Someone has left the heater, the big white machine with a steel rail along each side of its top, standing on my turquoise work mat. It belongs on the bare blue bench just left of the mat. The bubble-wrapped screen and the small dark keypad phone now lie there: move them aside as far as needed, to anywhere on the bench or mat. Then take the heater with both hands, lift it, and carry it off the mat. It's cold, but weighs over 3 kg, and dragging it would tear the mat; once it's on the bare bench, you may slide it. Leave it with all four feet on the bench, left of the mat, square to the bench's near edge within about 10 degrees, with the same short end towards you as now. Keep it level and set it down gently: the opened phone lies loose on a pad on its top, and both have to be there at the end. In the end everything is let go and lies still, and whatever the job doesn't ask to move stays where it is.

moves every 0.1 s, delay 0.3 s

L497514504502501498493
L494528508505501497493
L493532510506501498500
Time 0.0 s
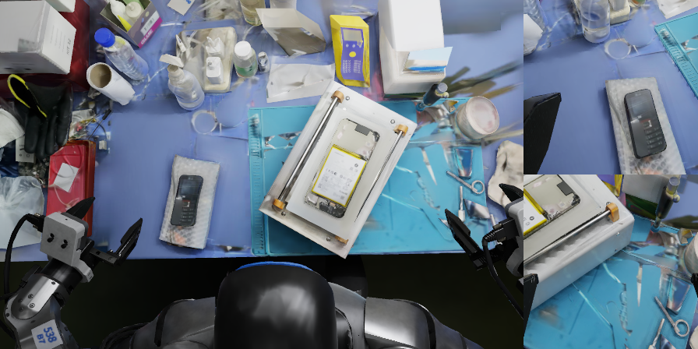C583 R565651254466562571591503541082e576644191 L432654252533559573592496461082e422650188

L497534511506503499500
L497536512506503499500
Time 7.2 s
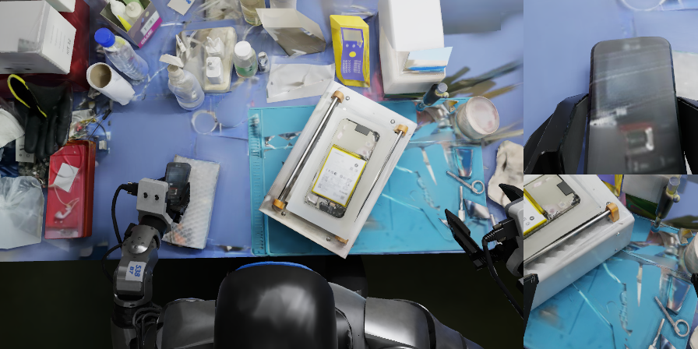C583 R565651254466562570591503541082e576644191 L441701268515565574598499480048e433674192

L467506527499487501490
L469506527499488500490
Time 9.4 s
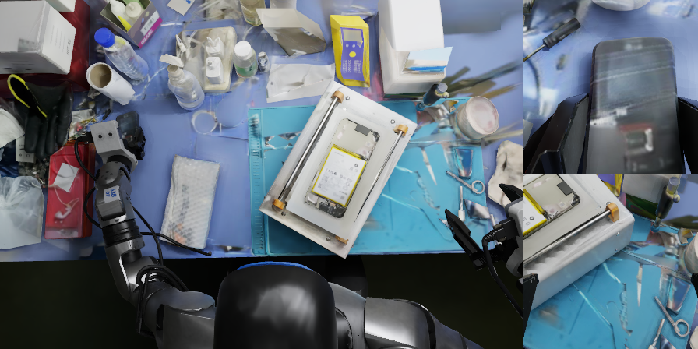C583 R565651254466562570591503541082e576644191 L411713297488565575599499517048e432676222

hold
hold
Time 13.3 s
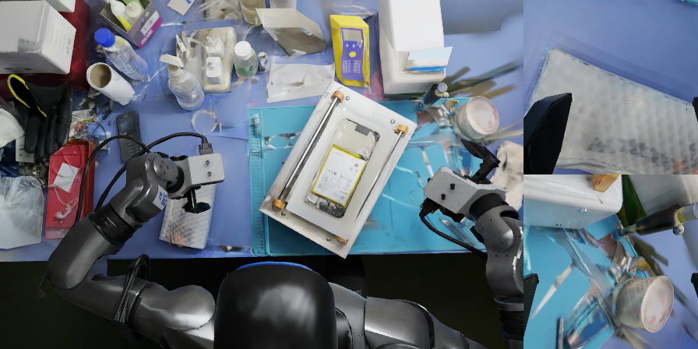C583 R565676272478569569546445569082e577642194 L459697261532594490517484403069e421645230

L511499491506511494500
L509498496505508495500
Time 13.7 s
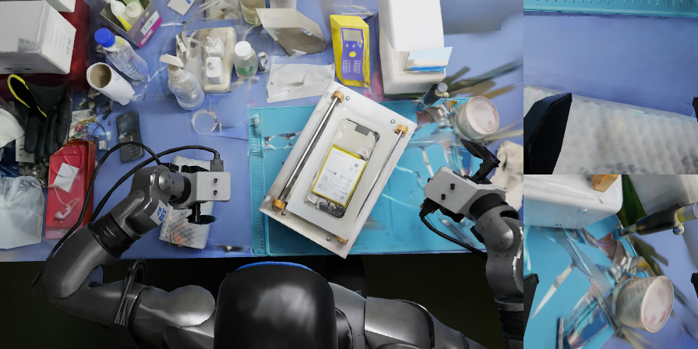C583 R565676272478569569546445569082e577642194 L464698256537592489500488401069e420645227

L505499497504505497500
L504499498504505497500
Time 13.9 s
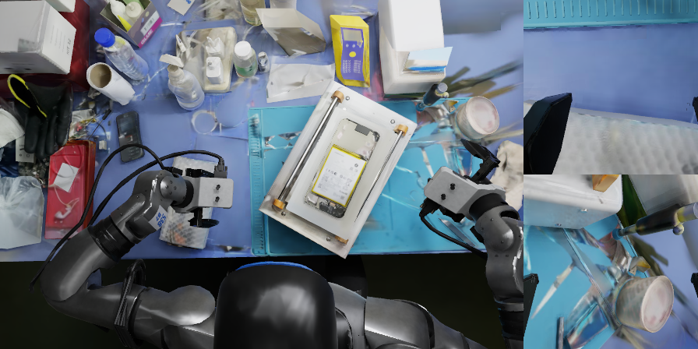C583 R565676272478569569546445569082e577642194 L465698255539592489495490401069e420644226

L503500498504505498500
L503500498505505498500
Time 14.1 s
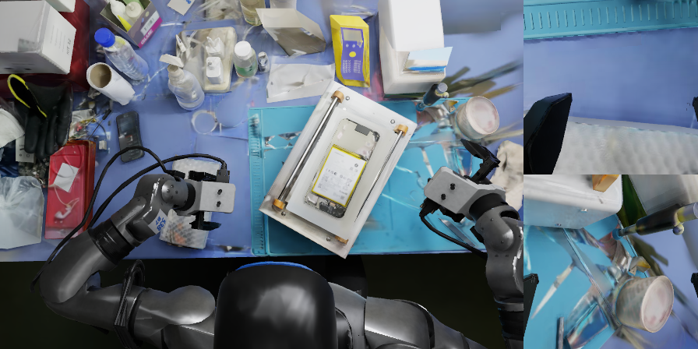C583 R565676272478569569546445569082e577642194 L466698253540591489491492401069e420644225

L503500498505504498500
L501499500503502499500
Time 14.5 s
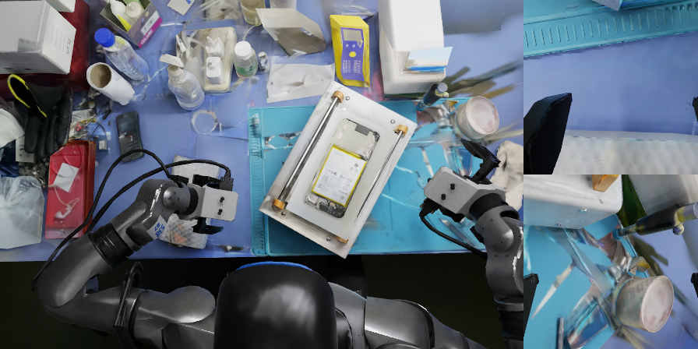C583 R565676272478569569546445569082e577642194 L468698252542590490485497401069e419643224

L500499502
L499498502
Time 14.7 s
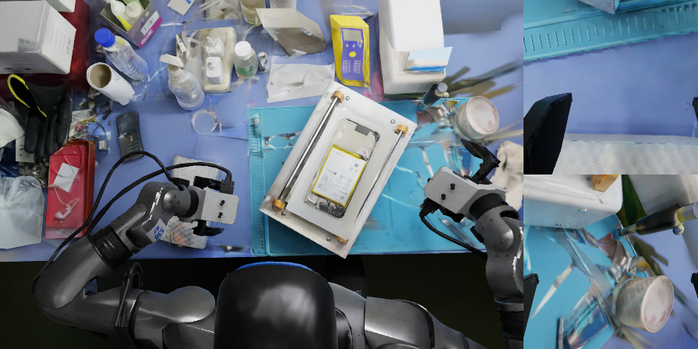C583 R565676272478569569546445569082e577642194 L468698251543590491483498401069e419643223

L499498503
L499499502
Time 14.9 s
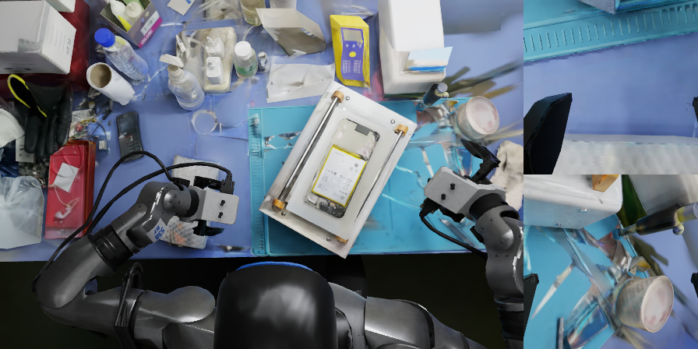C583 R565676272478569569546445569082e577642194 L468699251543590491483498401069e419643223

hold
hold
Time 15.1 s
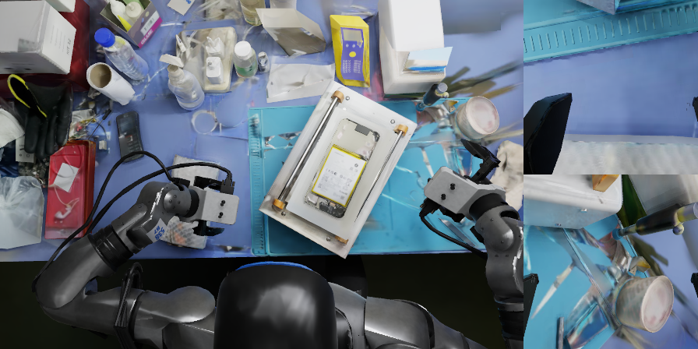C583 R565676272478569569546445569082e577642194 L468698251543590491483498401069e419643223

hold
hold
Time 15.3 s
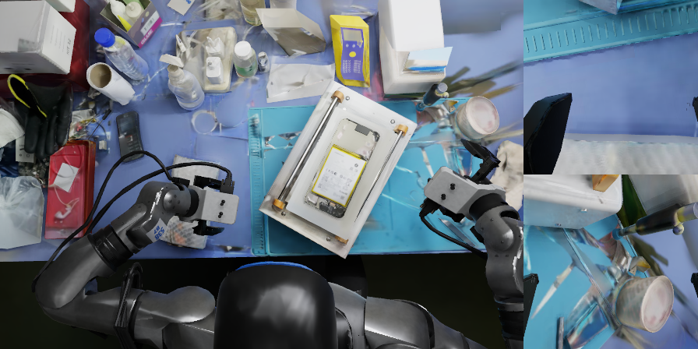C583 R565676272478569569546445569082e577642194 L468698252543590492483499401069e419643223

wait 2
L499515500
L498529500
L493538500
L490538500501500503500
L477525498501498509500
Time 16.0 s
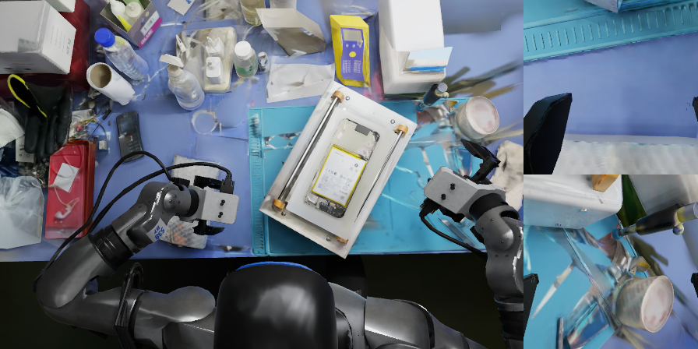C583 R565676272478569569546445569082e577642194 L468699252543590492483499401069e419644223

L467512497501497515500
L471503496501497513500
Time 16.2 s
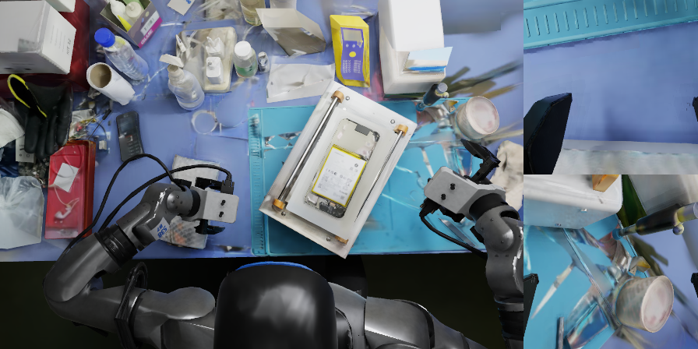C583 R565676272478569569546445569082e577642194 L467708252543590492485498401069e419648223

L471501495501497513500
L465502493500496515500
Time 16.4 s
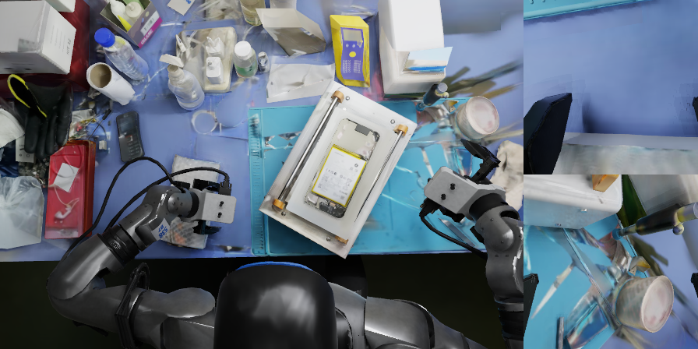C583 R565676272478569569546445569082e577642194 L462712252537593493486498401069e419649223

L469502495500496514500
L468502495500496514500
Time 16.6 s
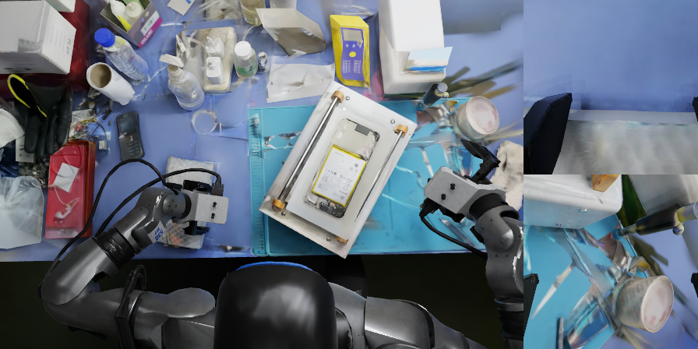C583 R565676272478569569546445569082e577642194 L457712252530595495488499401069e419646221

L462502493500495517500
L466502493500496515500
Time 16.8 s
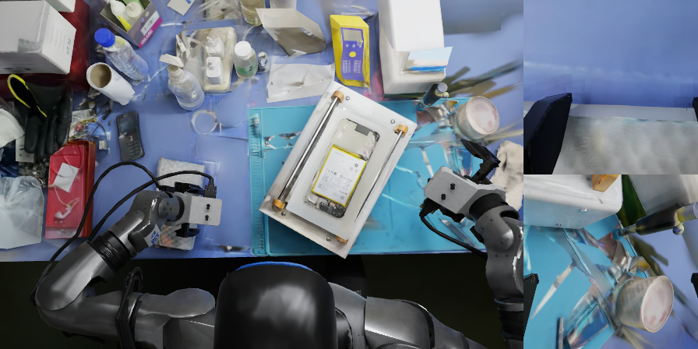C583 R565676272478569569546445569082e577642194 L452712251522597497490499401069e419644220

L467502493500496515500
L462502493500495516500
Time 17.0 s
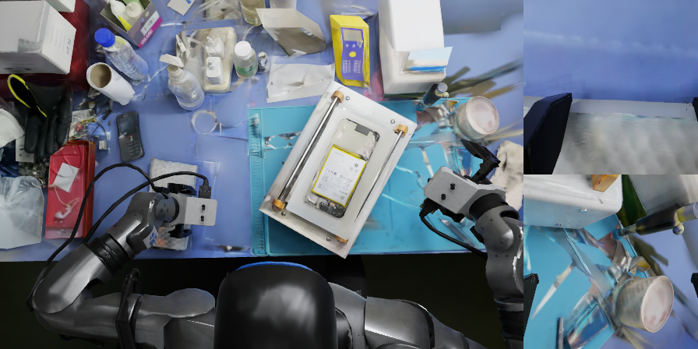C583 R565676272478569569546445569082e577642194 L446712251515599498492499400069e418642219

L465502493499495515500
L464502494499495515500
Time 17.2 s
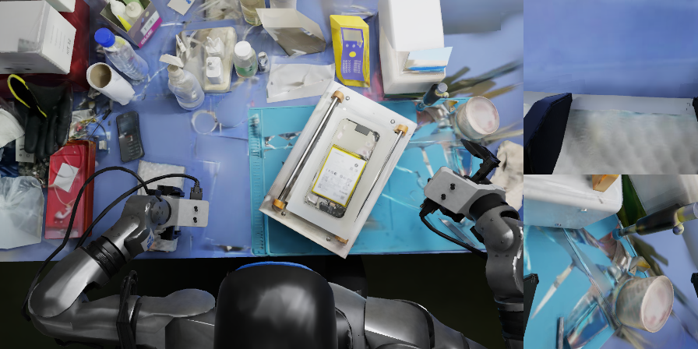C583 R565676272478569569546445569082e577642194 L441712250506600499494499400069e418640218

L461501494500495517500
L466501494500495515500
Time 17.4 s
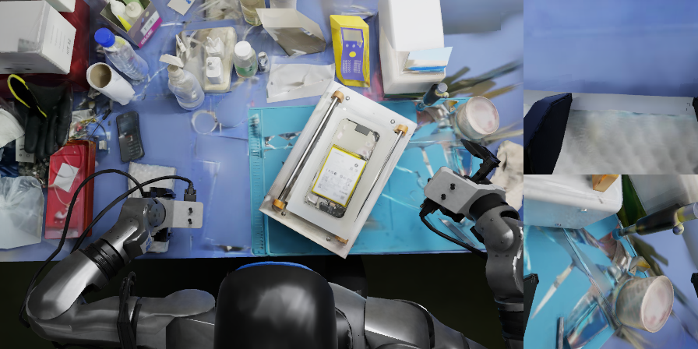C583 R565676272478569569546445569082e577642194 L435712249498600499496499400069e418639218

L481497495500497509500
L494494498500499504500
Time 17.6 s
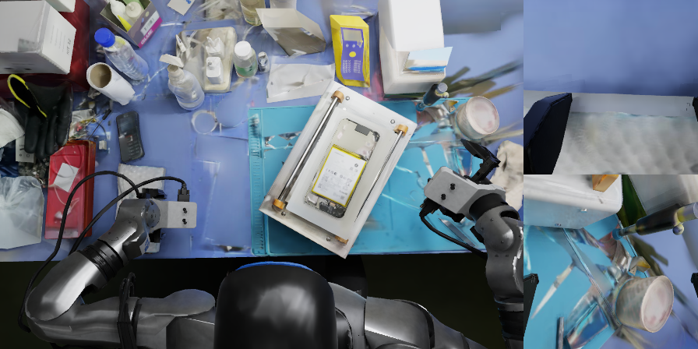C583 R565676272478569569546445569082e577642194 L430713249490599500499500400069e418639217

L504484497
L512474498
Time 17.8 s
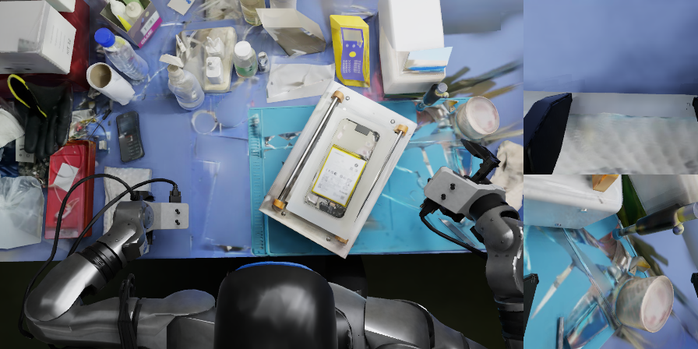C583 R565676272478569569546445569082e577642194 L424713248482598499502500400069e419638217

L519467498
L524466498
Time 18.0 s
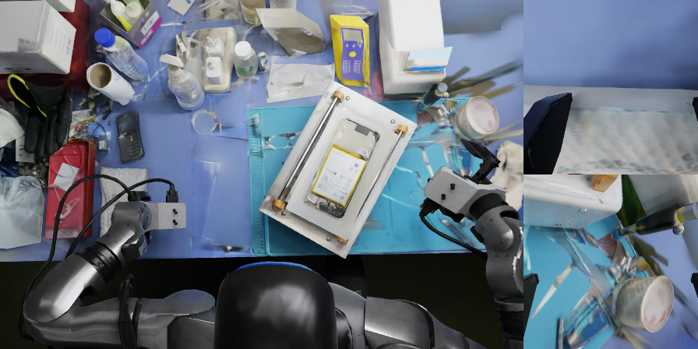C583 R565676272478569569546445569082e577642194 L423711248479598500502500400069e419637217

L517478497
L508490497
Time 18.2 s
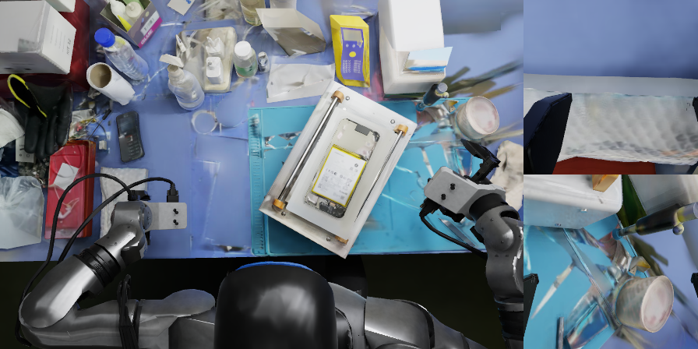C583 R565676272478569569546445569082e577642194 L425706248478598500502501400069e419634216

L501499497
hold
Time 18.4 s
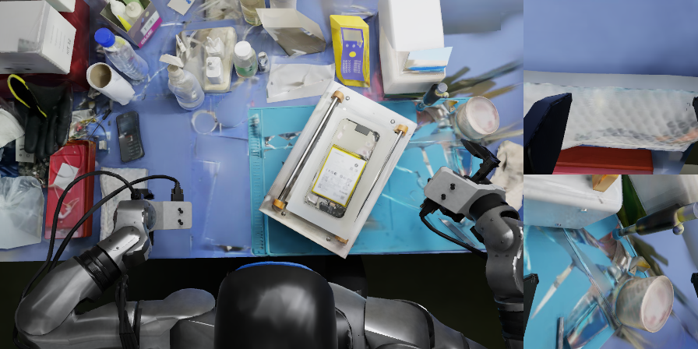C583 R565676272478569569546445569082e577642194 L429700248479598500502501400069e420632216

hold
hold
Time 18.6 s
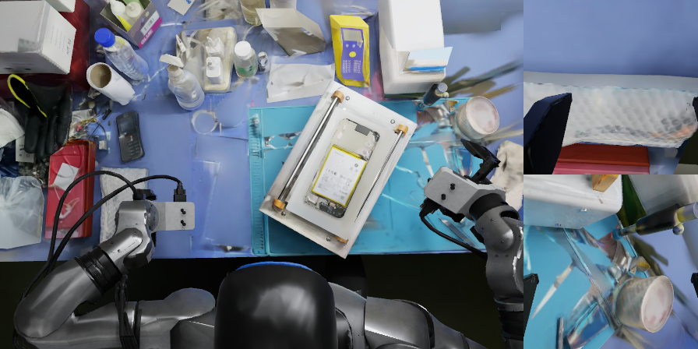C583 R565676272478569569546445569082e577642194 L430699248479598500502500400069e420632216

R499500499502498498460 L508502512503503498460
R497500498504496496460 L516504526507507495460
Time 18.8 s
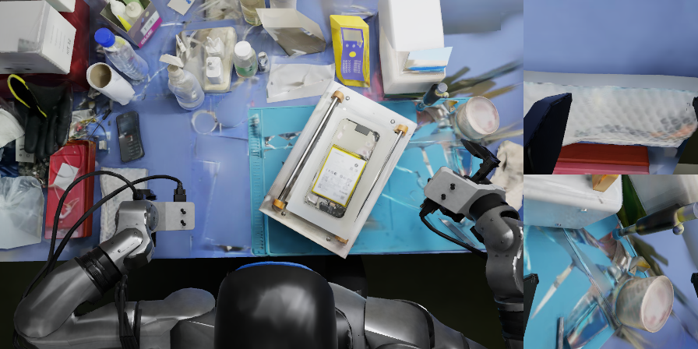C583 R565676272478569569546445569082e577642194 L430699248479598500502500400069e420632216

R496500497506494494460 L519503536511509495468
R495501497506493493474 L518501538513511496487
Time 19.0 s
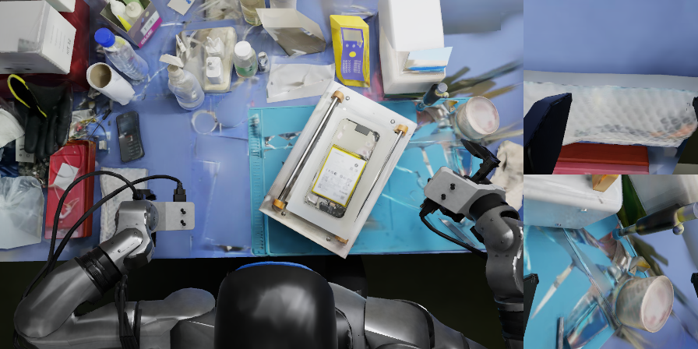C583 R565676272478568570546444569075e577642193 L431699248479598500502500400062e419633216

R494501497506493493487 L520501538513512495500
R495502497505494494500 L516500531511510496500
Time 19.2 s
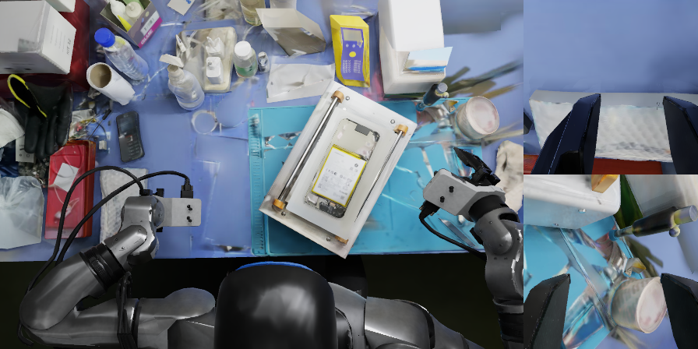C583 R565675271479567571543441568042e576643192 L435700252484599504497504400031e419636218

R494502496506493494500 L518499531511512495500
R493502495507492493500 L522498533513514495500
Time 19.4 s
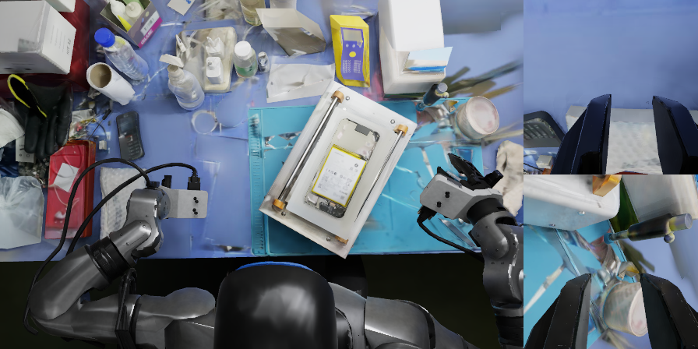C583 R564675271479565573539437567026e576643191 L438701257487599510493509401023e419640220

R494502496505493495500 L518498525510511496500
R493502496505493494500 L518497523510512496500
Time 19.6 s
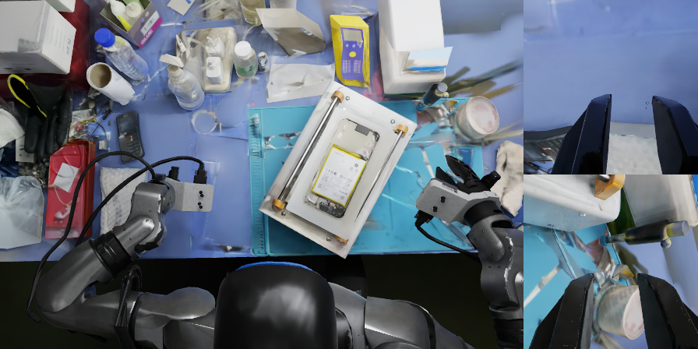C583 R563675271479563575533433566023e575644190 L442701264492598519485517403023e419644222

R493502495506492493500 L521497525511515494500
R493503493507491492500 L527495527513519492500
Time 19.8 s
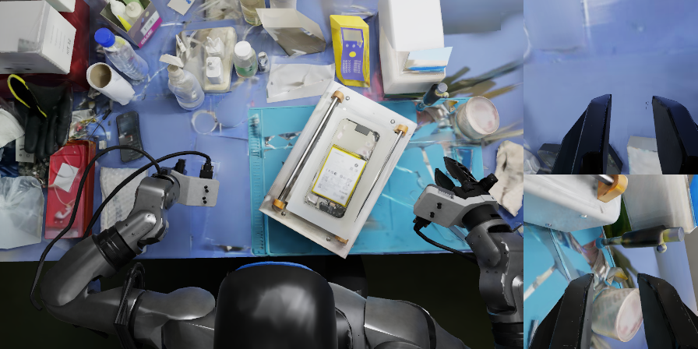C583 R562675270478560577528428564023e574644188 L446701269497597526479524405023e419646223

R491502493507490492500 L528494526513519492500
R491503493507490492500 L528491523513519491500
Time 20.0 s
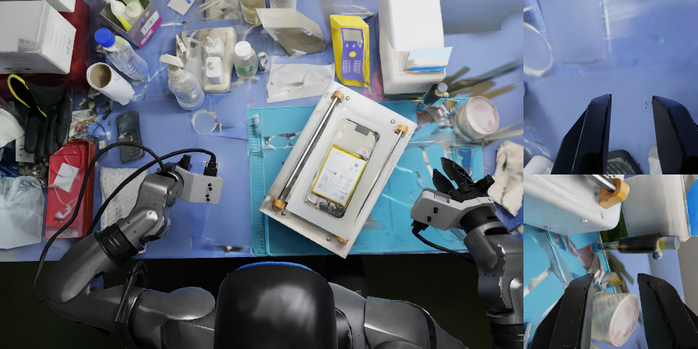C583 R562675270477558578523425562023e574644187 L449701272502595530473530408023e420647224

R490503493507489492500 L528490521513520491500
R490504492507489492500 L527489518512520491500
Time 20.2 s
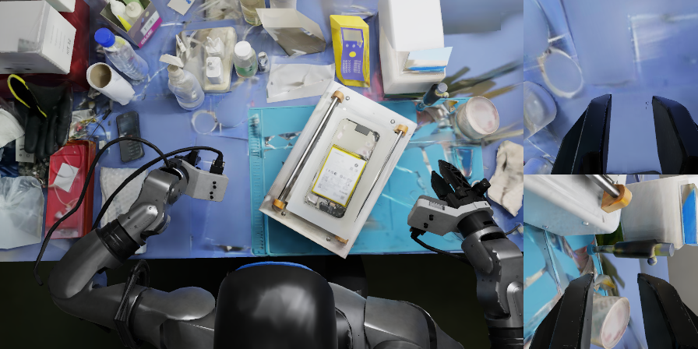C583 R560675269476556580515421560023e573645186 L453701276510593536465537414023e420649225

R490504492507489492500 L528488516512520490500
R490504491506489493500 L527487513512520490500
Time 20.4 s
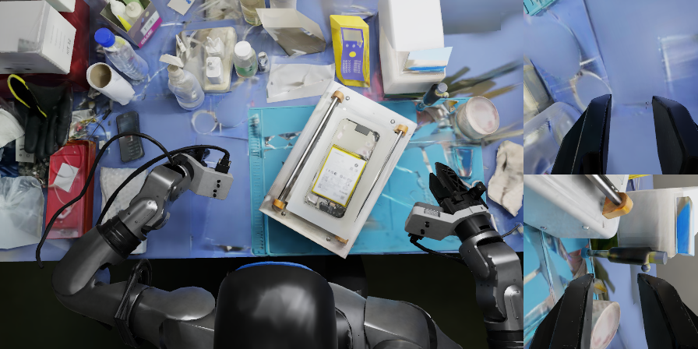C583 R559675268474553581508418556023e572645185 L458700280519589541458545421023e420650226

R489504491506489493500 L527487510512520490500
R488505490506489494500 L527486508511521490500
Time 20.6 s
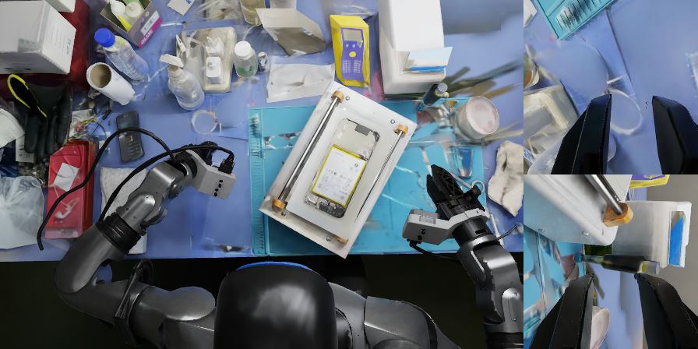C583 R558675267472550582500415552023e571646184 L463699282529585543452552429023e421651227

R488505489506488494500 L526485506511521490500
R487505488506488494500 L525484504510520489500
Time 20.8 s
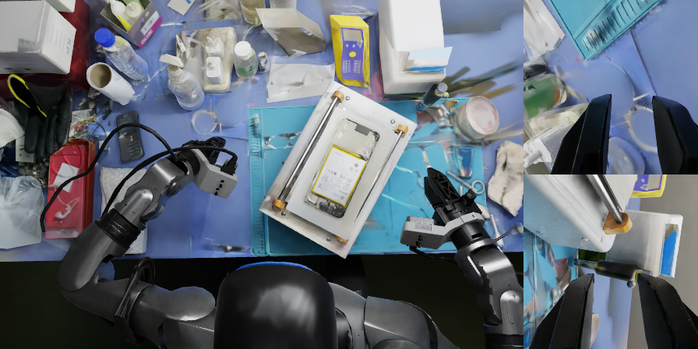C583 R556675266469548582492412548023e571646183 L467698284539581545448559439023e421652227

R486505488505487495500 L525485501510520489500
R485505487505487496500 L525483500510520488500
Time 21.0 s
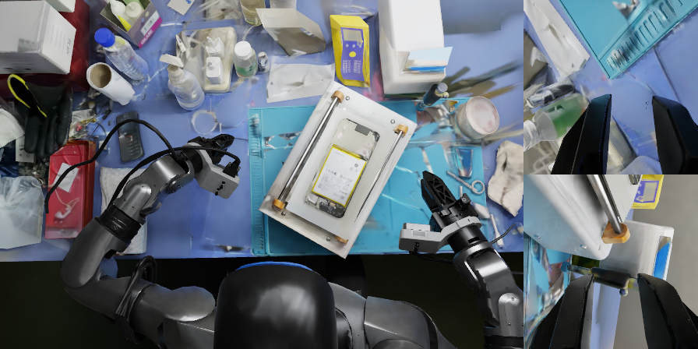C583 R554675265466545583485411543023e570647182 L472696285549575544444566449023e422653229

R484505486505486497500 L524483499510520489500
R483505485505486499500 L523482497509520488500
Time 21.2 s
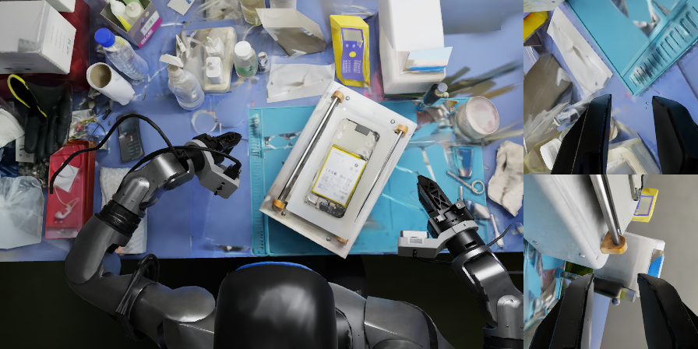C583 R552676263462543582478410537023e569647181 L476694286558570541443572460023e423654230

R481505484505486500500 L523482495509520488500e511511513
R480505483504486503500 L522482493508520488500e512511514
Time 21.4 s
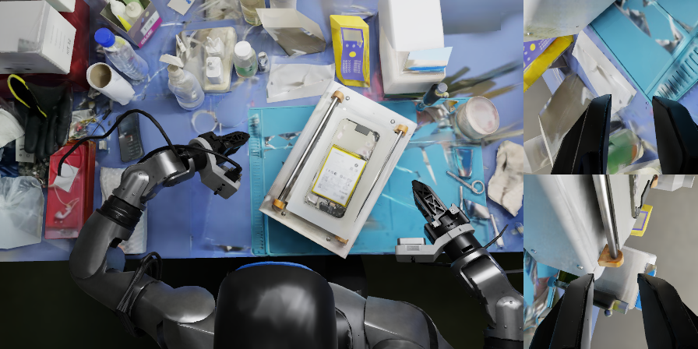C583 R550676261457541580472409532023e569648181 L480692285568563538444577471023e424656232

R479505481503486506500 L522481493509520488500
R485505487501491505500 L519482493508518489500
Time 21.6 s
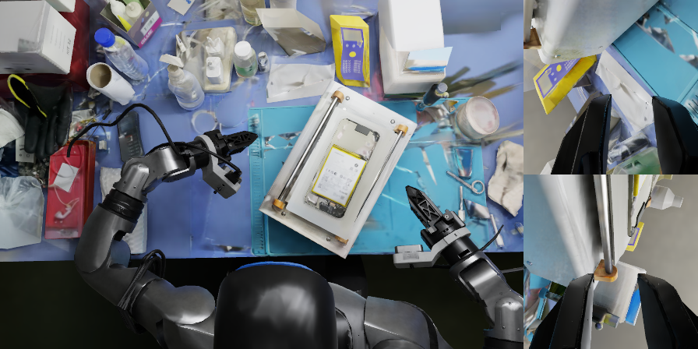C583 R548677259451539578469409526023e568649180 L484690284576557532446582481023e426657234

R492503492499496504500 L517483493507516490500
R496501496 L513485494505513491500
